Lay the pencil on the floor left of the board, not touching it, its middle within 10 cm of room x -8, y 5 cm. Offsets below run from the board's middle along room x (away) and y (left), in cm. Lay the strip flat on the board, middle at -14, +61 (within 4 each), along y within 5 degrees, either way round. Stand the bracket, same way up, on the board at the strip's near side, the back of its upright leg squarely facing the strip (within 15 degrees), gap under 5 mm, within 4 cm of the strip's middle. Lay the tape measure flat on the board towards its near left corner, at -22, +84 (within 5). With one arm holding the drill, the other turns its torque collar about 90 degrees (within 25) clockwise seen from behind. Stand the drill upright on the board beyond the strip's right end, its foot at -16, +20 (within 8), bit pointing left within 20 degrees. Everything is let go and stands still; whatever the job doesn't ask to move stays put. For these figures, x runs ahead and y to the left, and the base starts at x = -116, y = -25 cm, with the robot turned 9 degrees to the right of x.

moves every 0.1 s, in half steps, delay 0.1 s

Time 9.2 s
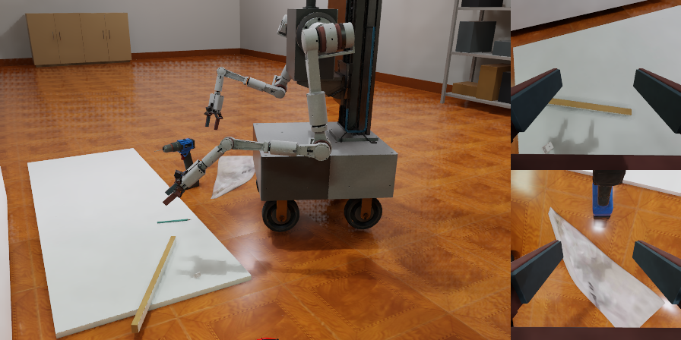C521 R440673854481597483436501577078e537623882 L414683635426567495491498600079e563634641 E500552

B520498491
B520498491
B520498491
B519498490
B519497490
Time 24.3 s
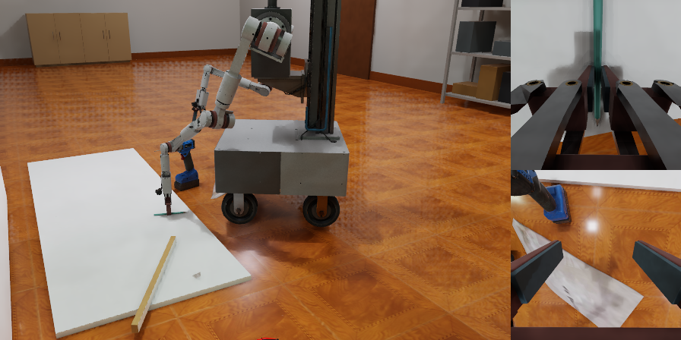C521 R417673883479597486447501585078e516623898 L399743732501600500480500598008e457616684 E500552

L498476500
L498474500
L500474498
L500480500
L500480500
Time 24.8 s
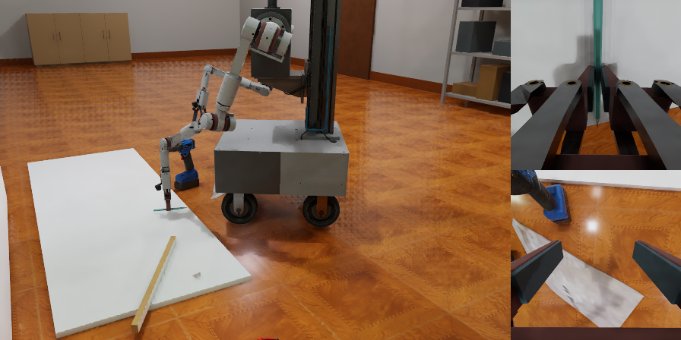C521 R417673883479597486447501585078e517623898 L399737733501600501481500598008e458618680 E500552

L500474500
L500472500
L500472500
L500480500
L498492500
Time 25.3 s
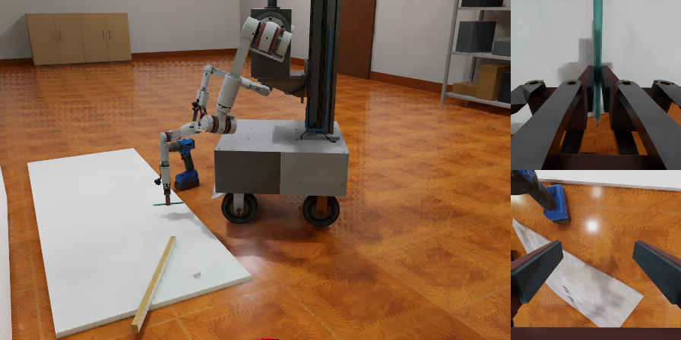C521 R417673883479597486447501585078e517623898 L399730733501600500481500598008e459619676 E500552

hold
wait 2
L508502493500498500500e507506491
L526506474504490494500e520514472
L550512448507482485500e536524451
L566514421509476481500e553532432
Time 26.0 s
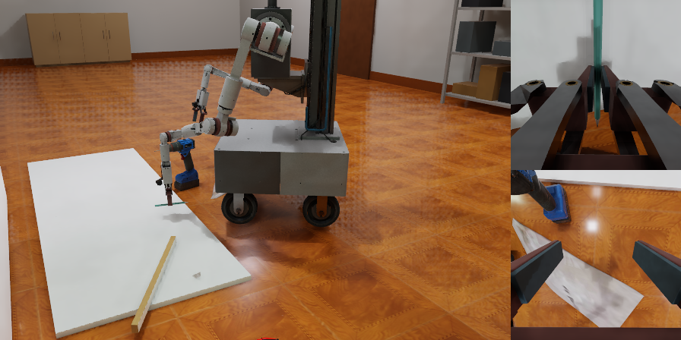C521 R417673884479597486447501585078e517623898 L403730729504600502476499597008e463621671 E500552

L574506396508470479500e570534414
L581496374508468479500e583530401
L579482358509468483500e594524393
L578468344505468486500e600512388
L574452338501472488500e598500392
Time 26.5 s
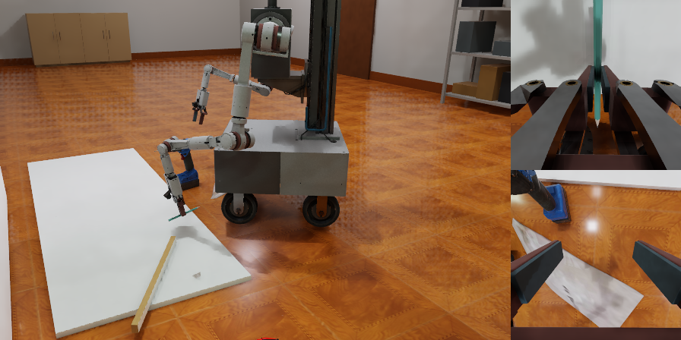C521 R417673884479597486447501585078e517623898 L423728698520597514450498586008e482628648 E500552

L566440340499478492500e593488399
L561430353498482496500e587480405
L552428370496486498500e576474416
L542434394496492500500e561474433
L532448423496496500500e544476450
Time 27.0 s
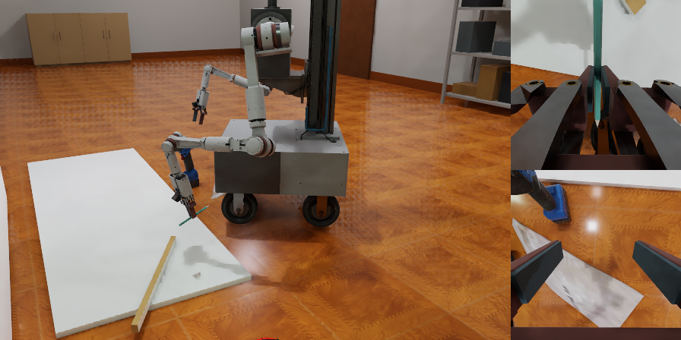C521 R417673884479597486447501585078e517623898 L439711660523596517435502576008e504625623 E500552

L519470456e526486472
L507488483e511494489
L502498496
hold
hold
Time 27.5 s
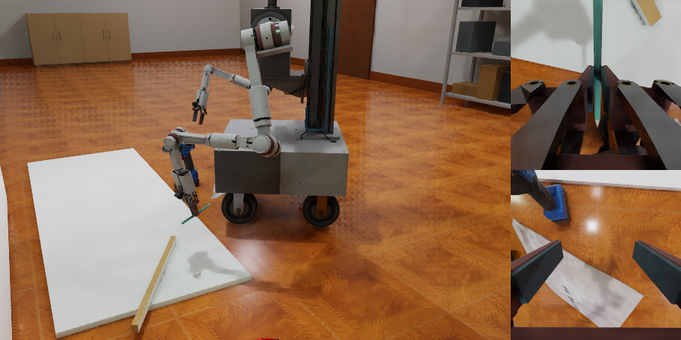C521 R417673884479597486447501585078e517623898 L443705651522596516433503575008e509622617 E500552

hold
L499508490500498500500e504498498
L501530460500494502500e511494489
L506556417500490502500e521488480
L512576375498484502500e524482472
L520584336494480504500e527476466
L533582303492478507500e531472464
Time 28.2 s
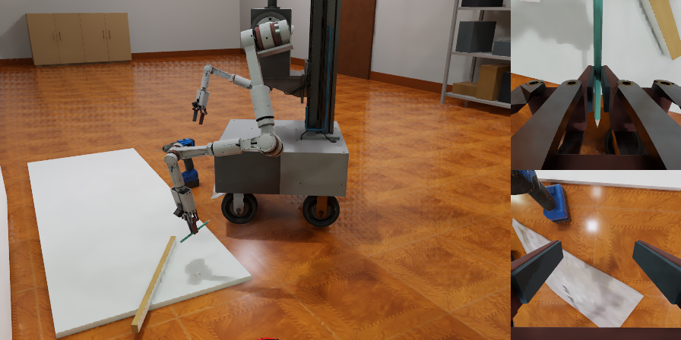C521 R417673884479597486447501585078e517623898 L444719631518597518427501568008e514619612 E500552

L543572282489476511500e533470463
L557556273483476513500e533468463
L565536280481478512500e528470468
L569518306481480510500e522474474
L557506349483486507500e517480481
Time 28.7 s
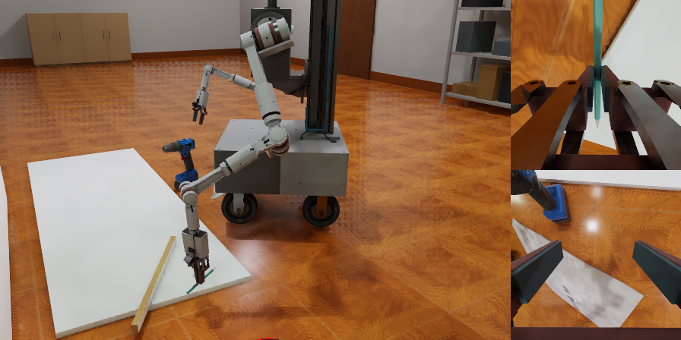C521 R417673884479597486447501585078e517623898 L456734573503600507415499552008e521612603 E500552

L537502409490492503500e507488487
L516500467e502496496
L502498494
L500500502
hold
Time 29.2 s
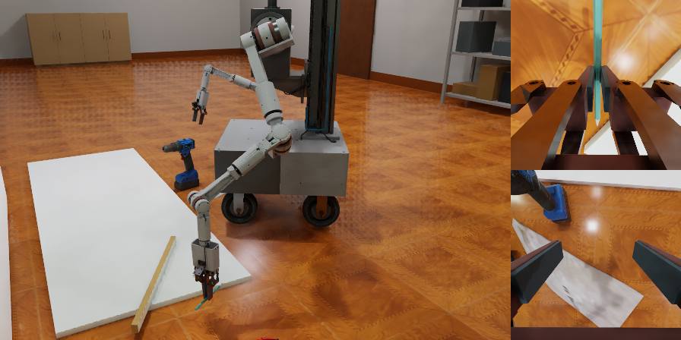C521 R417673884479597486447501585078e517623898 L464735557501600501412501547008e523609601 E500552

hold
L496510500
L494520502
L492524503
L494526502
L494524502
L496524502
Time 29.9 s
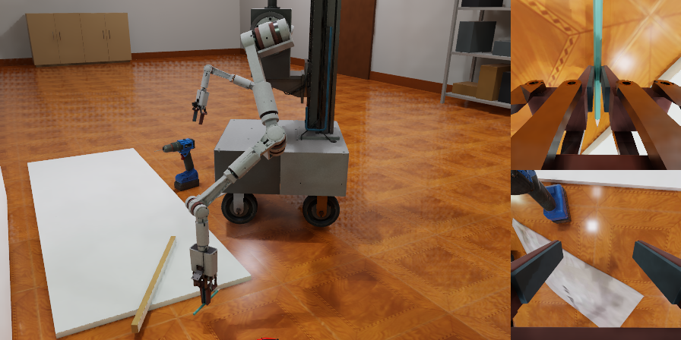C521 R417673884479597486447501585078e517623898 L462739556501600500412501547008e519610602 E500552

L498524502
L498524502
L498514502
L498510502
L500512500
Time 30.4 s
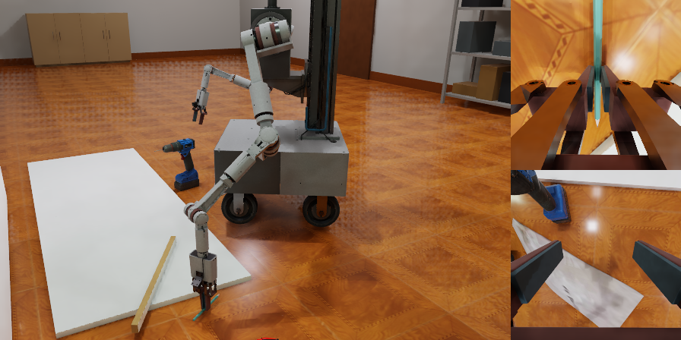C521 R417673884479597486447501585078e517623898 L461745556501600500412501547008e513612604 E500552

L500510502
L500506502
L500502500500500500517
L500500500500500500517
L500500500500500500512
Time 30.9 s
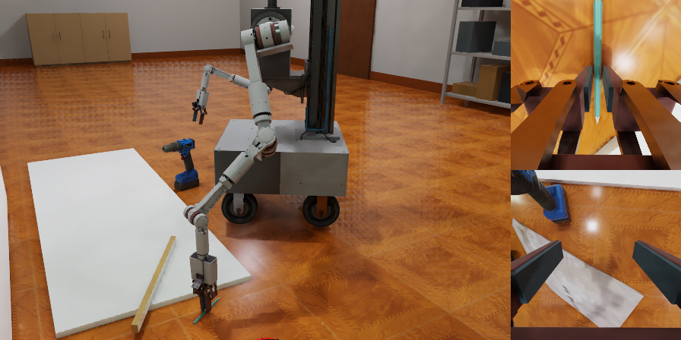C521 R417673884479597486447501585078e517623898 L462747556501600500412501547012e512613604 E500552

hold
hold
hold
hold
L500488500500500500520
L500476500500500500520
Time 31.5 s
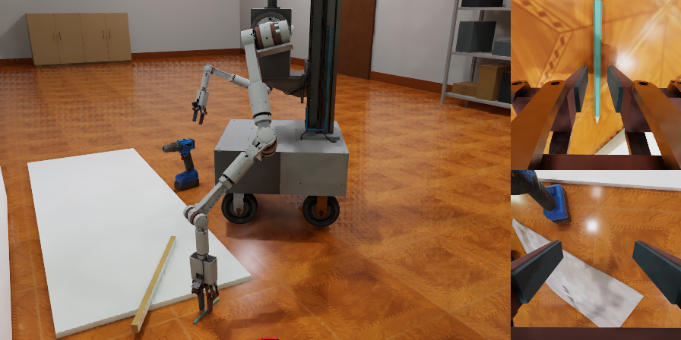C521 R417673884479597486447501585078e517623898 L461747557501600500412501548027e512612604 E500552

L500472500500500502513
L502472498
L502472498
L500472500
L502478500
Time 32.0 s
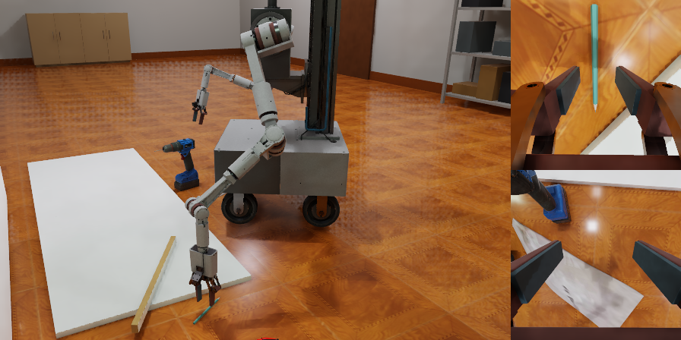C521 R417673884479597486447501585078e517623898 L461740558500600501412499547043e519611603 E500552

L502490498
hold
hold
hold
L491500509500498498500e494504504
L466504533502490498500e479518520
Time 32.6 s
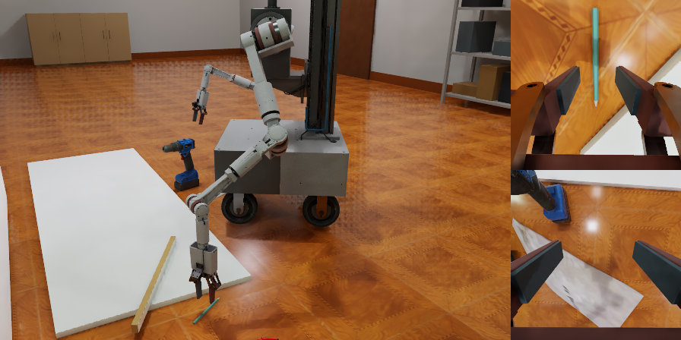C521 R417673884479597486447501585078e517623898 L462738558501600501412500547043e519611603 E500552

L431506563502480500500e463532537
L400502588502472500500e446542552
L377492602504470500500e429544564
L364480607502468502500e419538570
L361468601498468504500e419532570
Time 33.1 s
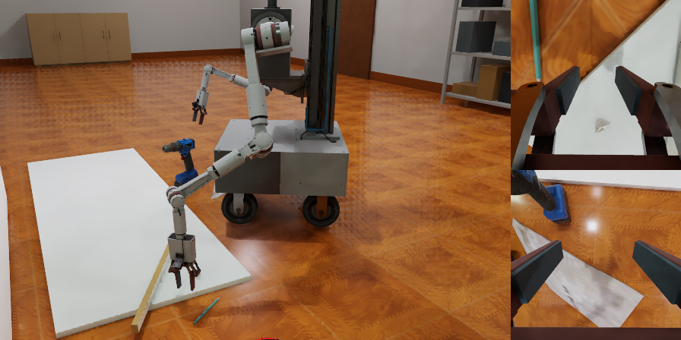C521 R417673884479597486447501585078e517623898 L439737576502600502403502524043e507619614 E500552

L374462588498470504500e423522564
L399464568498478502500e434512551
L437474543498488502500e458504531
L471488516e485502511
L494498502
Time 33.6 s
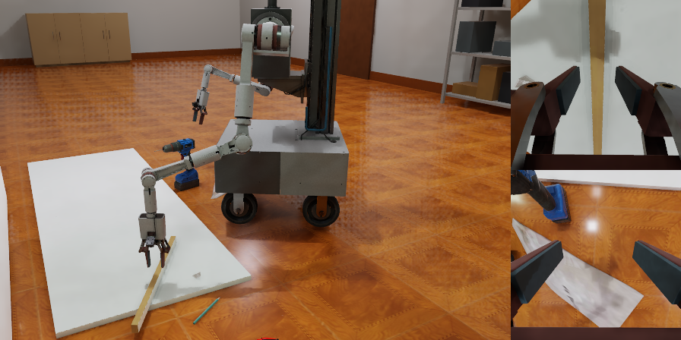C521 R417673884479597486447501585078e517623898 L413729594500600500400500505043e491624627 E500552

hold
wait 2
L502510502
L502520504
L502524504500498500500
L502524502
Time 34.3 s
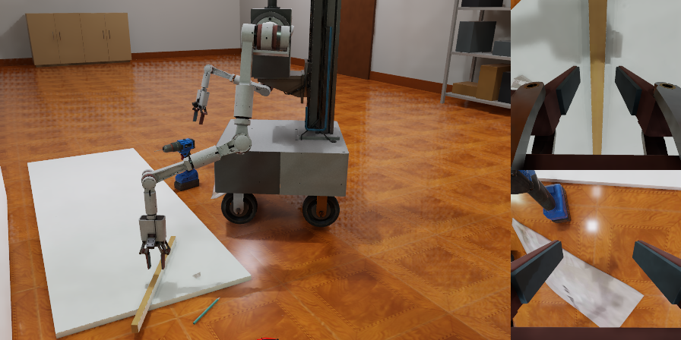C521 R417673884478597486447501585078e517623898 L414732595500600500400500504043e490624628 E500552

L502524502
L502524502
L500524502
L500524502
L500518500
